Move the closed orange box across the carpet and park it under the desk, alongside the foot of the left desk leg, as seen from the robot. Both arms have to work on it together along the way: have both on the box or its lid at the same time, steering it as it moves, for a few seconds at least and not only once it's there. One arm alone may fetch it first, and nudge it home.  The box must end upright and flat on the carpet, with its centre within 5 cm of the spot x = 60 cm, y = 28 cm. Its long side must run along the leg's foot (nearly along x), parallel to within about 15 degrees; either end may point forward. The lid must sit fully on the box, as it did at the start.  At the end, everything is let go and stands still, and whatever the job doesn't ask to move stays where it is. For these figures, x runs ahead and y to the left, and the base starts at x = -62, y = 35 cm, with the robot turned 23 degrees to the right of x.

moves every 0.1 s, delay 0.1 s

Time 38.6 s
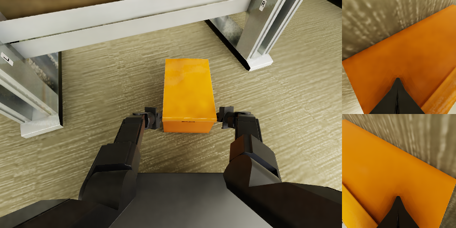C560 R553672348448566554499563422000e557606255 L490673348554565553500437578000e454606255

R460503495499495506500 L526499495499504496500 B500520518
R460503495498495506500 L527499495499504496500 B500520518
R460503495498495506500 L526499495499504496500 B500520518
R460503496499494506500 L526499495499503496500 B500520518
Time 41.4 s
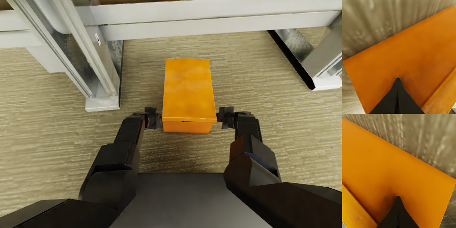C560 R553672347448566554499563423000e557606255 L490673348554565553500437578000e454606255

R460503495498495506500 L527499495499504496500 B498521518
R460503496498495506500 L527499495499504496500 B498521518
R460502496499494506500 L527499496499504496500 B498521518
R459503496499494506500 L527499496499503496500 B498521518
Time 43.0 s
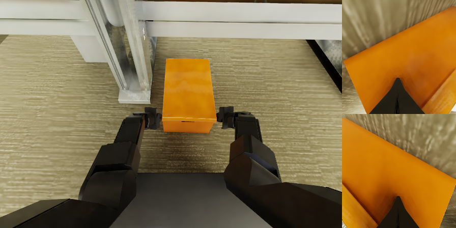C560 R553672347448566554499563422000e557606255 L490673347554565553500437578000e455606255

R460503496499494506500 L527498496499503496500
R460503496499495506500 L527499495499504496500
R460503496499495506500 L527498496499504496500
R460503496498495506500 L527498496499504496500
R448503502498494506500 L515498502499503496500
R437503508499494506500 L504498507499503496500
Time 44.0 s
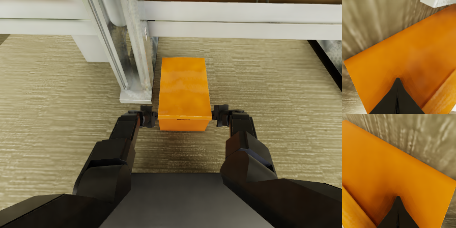C560 R547672352449566555499563423000e555605259 L484673350555565553500437578000e450605258

R436503501497493507500 L503498508499502497500
R442503498497493507500e490498507 L509499504499501496500
R445502497498493507500e492498506 L512498504499501496500
R450503495498492505500 L517499502499502495500e499496510
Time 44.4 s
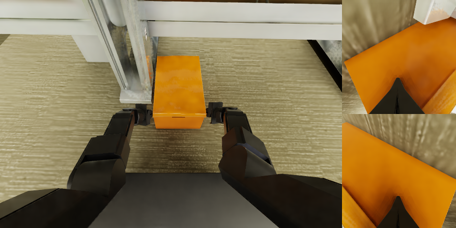C560 R540672354448566554499563423000e554603262 L477673353554565554499437578000e446603261

R454503496498494505500 L521498503499503495500e500496512
R452502497498494506500 L519498503499505497500
R450502496497494506500 L517497504499503497500
R449503496497494506500 L516498504499503497500
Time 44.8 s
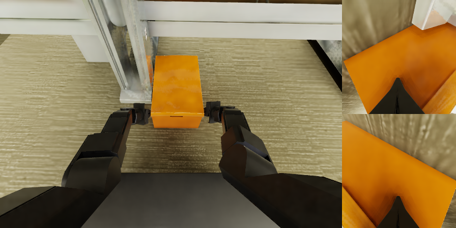C560 R539672356448566555500564423000e555603263 L476673354555565553499437578000e444602263

R450502496498494506500 L517498503500503497500
R451502493498493507500 L518497502500503497500
R453502491498494507500e490500502 L520498500499503497500
R454502491497494506500 L521498501500503497500
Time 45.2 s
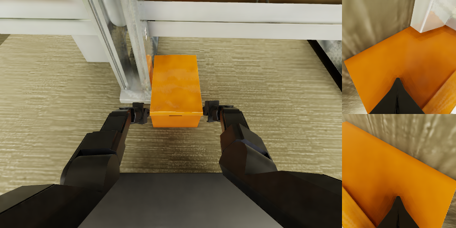C560 R537672357448565555498563423000e555602264 L474673354554565553499437578000e443602264

R458503490498492504500 L524497500500503496500
R461502492498494505500 L528498499499503496500
R461502492498494505500 L527498500499503496500
R461502492498494505500 L528497500500503496500
R461503491498494505500 L527497500500503496500
R472502491498494505500 L517497500500503496500
R483502490498494505500 L506497500500503496500
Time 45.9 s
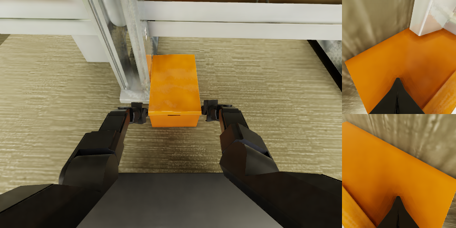C560 R536672357447565554499564423000e556602264 L473673354554565553499437578000e442601264

R498499491498495504500 L492494498499503496500
R514497491498496502500 L480492497499502497500
R518495496 L478491501
R530481494502500498540 L469479496502499501540
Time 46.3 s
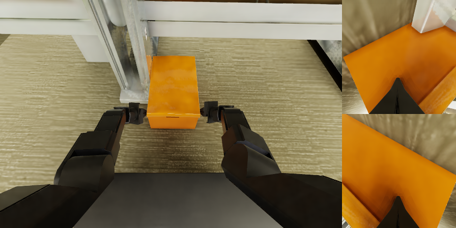C560 R537669353439562548499561421004e557604260 L469670352559564549499439580005e438602259

R538469487501501498540 L463468488501499501540
R535459485503502495540 L466455486504498502540
R524451487504501495540e505512470 L474446490505498502540
R512450491505500496540e506508477 L486444496506500501540
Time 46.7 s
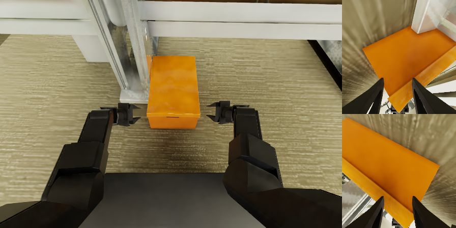C560 R546654346439563548498560420065e557607252 L461656344559565548500441581065e433605250

R507457491505499497540 L489451497506500501540
R511476495503500496526 L489472500504499501526e498503491
R509492499502500496512 L491490501503499501512e500502496
R505502499 L493501502
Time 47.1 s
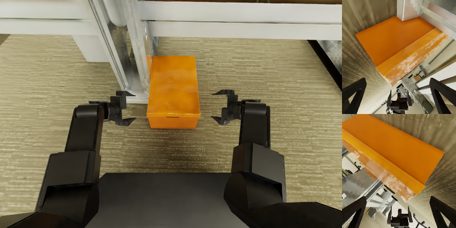C560 R546645344440562550499563422098e558608248 L459646343558564550500438578099e432606246

R506503498 L497502500
R506503498 L497502500
R506504498 L497502500
R504503498 L498502500
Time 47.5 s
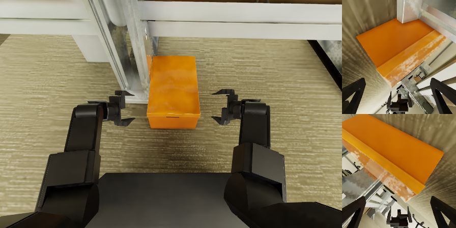C560 R547645344440563550500563422098e558608248 L459646343558564550500438578099e432606246

R503503499 L498502500
R501502499 L498502500
L499502500
hold
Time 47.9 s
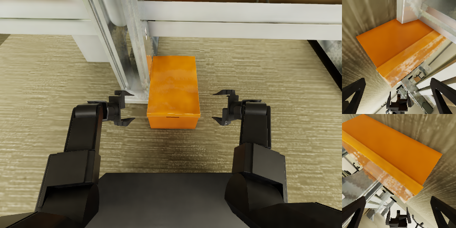C560 R548646344441563550501562422098e558608248 L459646343558563551500438578099e432606246

hold
hold
hold
hold
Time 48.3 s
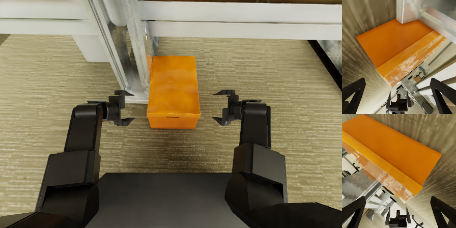C560 R548646344441564550501562422098e558608248 L459646343558563551500438578099e432606246

hold
hold
hold
hold
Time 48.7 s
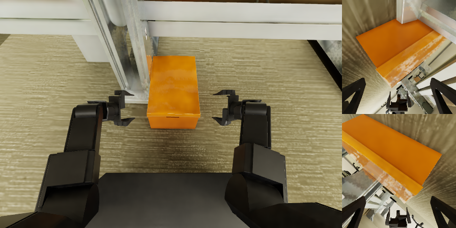C560 R548646344441563550501562422098e558609248 L458646343558563551500438578099e432606246

hold
hold
hold
hold
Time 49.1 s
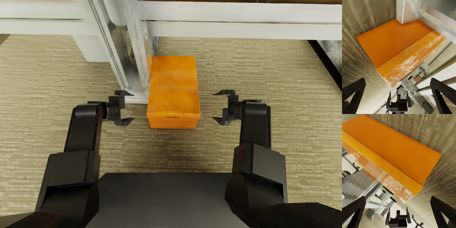C560 R548646344441563550501562422098e558609248 L458646343558563551500438578099e432606246

done
